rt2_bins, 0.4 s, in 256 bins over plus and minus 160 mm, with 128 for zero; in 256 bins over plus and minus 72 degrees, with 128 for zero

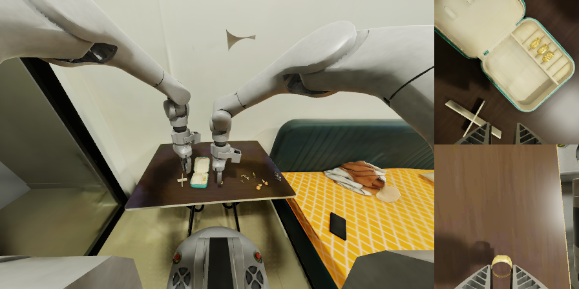R 340 -5 64, 0 0 -100, -100 6 0, 16. L 375 173 114, 1 1 -100, -74 -67 -1, 20. Base. Camera -120 22 580, 85 -2 -52, -2 -100 1

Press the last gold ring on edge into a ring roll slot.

0 125 129 127 126 130 73 235 128 128 128 128 128 128 210 128 128 128
